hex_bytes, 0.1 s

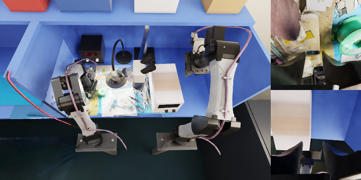R 282 564 390, -5 90 44, 100 0 10, 48. L -275 835 387, 11 99 -3, 98 -12 -18, 39. Camera 852, 2 89 46, 100 -2 0

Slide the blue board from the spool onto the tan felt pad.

78B6B57B085D85C698C5A82D7F477981B83E7FF8B8
